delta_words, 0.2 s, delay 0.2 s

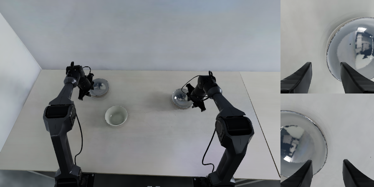R 279 812 484, -4 99 9, 37 10 -92, 39. L -306 815 567, 5 99 15, 28 -16 95, 38. Camera 936, -1 83 56, 100 1 0

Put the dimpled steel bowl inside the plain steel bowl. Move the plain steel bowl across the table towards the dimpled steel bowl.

R left 2 down 37 away 4 tipaway 0 close 8 L right 5 down 36 away 6 tipnear 2 close 6
